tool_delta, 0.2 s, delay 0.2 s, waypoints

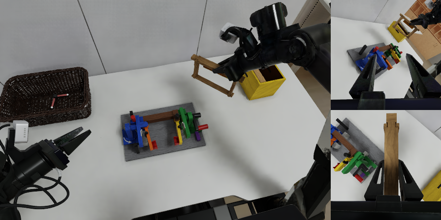R 153 448 406, -57 73 37, 57 3 82, 22. L -201 446 200, 65 16 74, 66 -61 -44, 50. Camera 671, 0 86 51, 100 0 0

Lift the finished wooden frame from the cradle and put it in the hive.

R493557491487500513489 L500500500500500500501
